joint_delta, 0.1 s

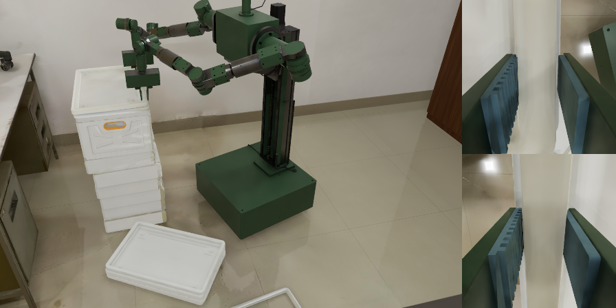R joints 155 -38 -129 -107 83 123 -28, 456 -437 776, 2 0 -100, 96 -28 2, 23. L joints -157 -121 164 -51 -63 84 30, 526 -202 784, -5 -25 -97, -96 28 -2, 23. Torso joints 551. Base. Head -8 49. Camera 1105 1530 1666, -43 -70 -56, -85 53 0

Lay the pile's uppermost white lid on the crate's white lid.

R498500498500496497499477 L503501501500502497501477 B500500500 E500499
